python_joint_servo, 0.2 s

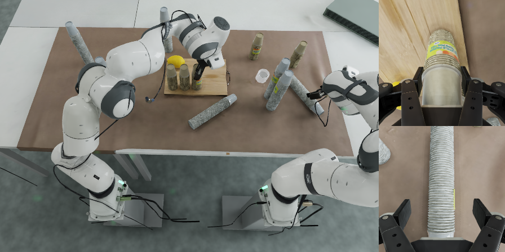R joints 26 -28 -59 -154 8 154 -70, 438 -578 94, 44 26 -86, 51 -86 0, 83. L joints -34 27 -18 -85 21 102 51, 507 -11 127, 7 25 -97, -97 26 0, 52. Camera -272 -6 1130, 44 2 -90, 3 -100 -1
right.servo_j([0.449, -0.497, -1.025, -2.689, 0.146, 2.687, -1.219])
right.gripper.move(0.083)
left.servo_j([-0.597, 0.472, -0.314, -1.483, 0.375, 1.784, 0.889])
left.gripper.move(0.052)

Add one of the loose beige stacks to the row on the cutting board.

left.servo_j([-0.594, 0.475, -0.316, -1.471, 0.366, 1.778, 0.888])
left.gripper.move(0.063)
